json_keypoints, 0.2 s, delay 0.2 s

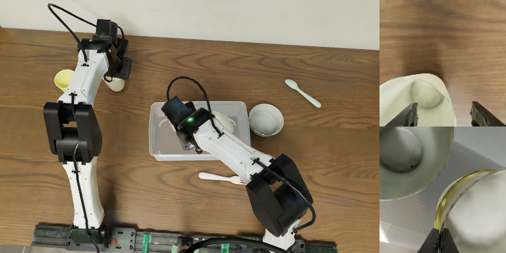R 327 -16 82, 31 -10 -95, 43 -87 24, 4. L 537 266 90, 35 3 -93, -8 -100 -6, 46. Camera 23 6 907, 37 1 -93, 6 -100 2
{"right": {"points": [289.9, -3.9, 195.7, 321.8, -5.8, 79.4, 332.2, -27.1, 85.1]}, "left": {"points": [494.9, 262.8, 202.0, 534.8, 233.4, 87.9, 540.0, 298.9, 91.8]}}

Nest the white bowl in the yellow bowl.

{"right": {"points": [291.3, -2.6, 190.9, 317.8, 2.9, 72.0, 336.9, -35.6, 82.7]}, "left": {"points": [493.9, 262.8, 184.9, 530.1, 235.6, 69.7, 535.1, 296.7, 73.1]}}
